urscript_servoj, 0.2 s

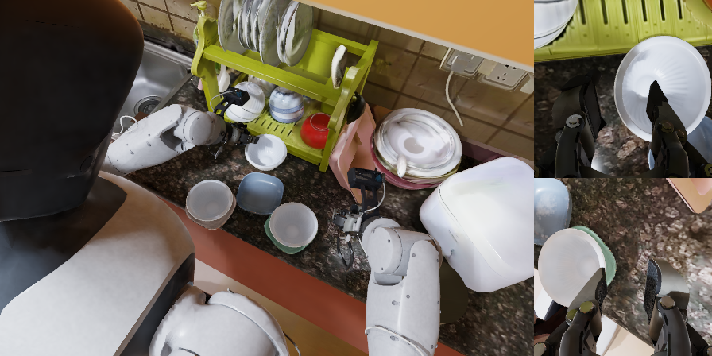R joints -98 -27 109 -121 -7 -6 66, 384 -293 130, 46 49 -74, 48 -84 -26, 35. L joints 55 -75 -52 -105 60 42 -67, 500 44 84, 63 -25 -73, -9 -96 25, 40. Camera 10 -297 850, 44 25 -86, 50 -87 0
servoj([-1.7091, -0.4726, 1.8997, -2.1062, -0.1181, -0.0982, 1.1507]) # right
rq_move(180) # right
servoj([0.9615, -1.3158, -0.9020, -1.8278, 1.0467, 0.7269, -1.1733]) # left
rq_move(170) # left

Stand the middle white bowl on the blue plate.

rq_move(179) # right
servoj([1.0063, -1.3646, -0.9165, -1.7510, 1.0589, 0.6701, -1.1021]) # left
